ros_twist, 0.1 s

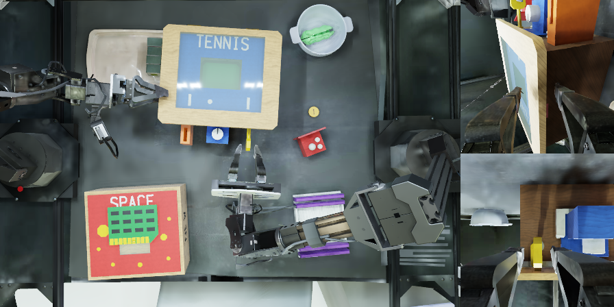R 21 -48 103, 94 -7 -34, 8 100 0, 28. L 138 143 142, -7 -94 -34, 3 34 -94, 36. Camera -10 6 886, 3 -2 -100, -1 -100 2

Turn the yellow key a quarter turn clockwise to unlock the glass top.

right_twist: {linear: {x: 0.002, y: -0.001, z: -0.003}, angular: {x: -0.02, y: 0.01, z: 0.00}}
right_gripper: {position: 0.003}
left_twist: {linear: {x: 0.001, y: -0.002, z: 0.003}, angular: {x: 0.00, y: 0.00, z: 0.00}}
left_gripper: {position: 0.035}
